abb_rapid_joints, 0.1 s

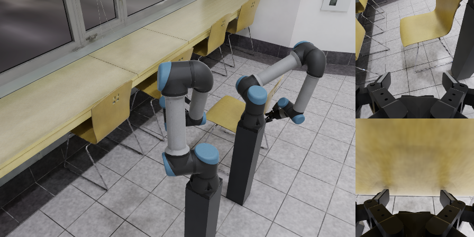R joints -311 -28 126 -147 -53 -145, 35 -688 -220, 79 0 -61, 0 -100 0, 85. L joints -227 -75 142 -197 -118 49, 338 -36 122, 4 -73 -69, -95 18 -24, 85. Camera -466 1230 1249, 44 -65 -62, -83 -56 0
T_ROB_R: MoveAbsJ [-311.0,-28.4,126.1,-147.2,-53.4,-145.4], vmax, fine, tool0;
T_ROB_R: g_MoveTo 84.9;
T_ROB_L: MoveAbsJ [-227.0,-74.9,142.4,-196.8,-117.6,49.1], vmax, fine, tool0;
T_ROB_L: g_MoveTo 84.8;

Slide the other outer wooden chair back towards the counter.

T_ROB_R: MoveAbsJ [-308.4,-27.6,127.7,-150.4,-51.6,-143.0], vmax, fine, tool0;
T_ROB_R: g_MoveTo 85.0;
T_ROB_L: g_MoveTo 85.0;
